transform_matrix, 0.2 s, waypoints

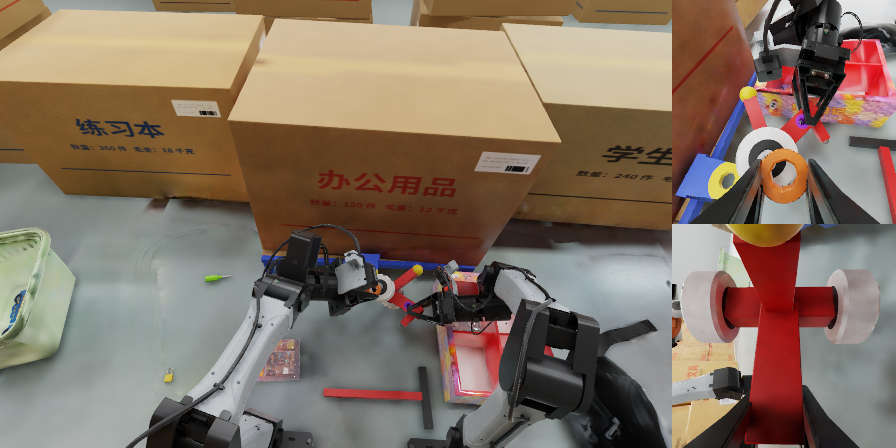R 271 -115 138, 7 92 -38, 26 -38 -89, 28. L 276 -6 224, 23 -86 -46, -97 -19 -12, 31. Camera -57 55 863, 62 2 -79, 5 -100 1
right matrix: 0.963 0.261 0.065 0.271 0.041 -0.382 0.923 -0.115 0.266 -0.887 -0.378 0.138; gripper: 0.028
left matrix: -0.018 -0.973 0.229 0.276 -0.471 -0.194 -0.861 -0.006 0.882 -0.123 -0.455 0.224; gripper: 0.031

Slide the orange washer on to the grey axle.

right matrix: 0.962 0.265 0.067 0.270 0.042 -0.386 0.921 -0.115 0.270 -0.883 -0.383 0.138; gripper: 0.000
left matrix: -0.084 -0.964 0.253 0.283 -0.459 -0.189 -0.868 -0.006 0.884 -0.189 -0.427 0.238; gripper: 0.000
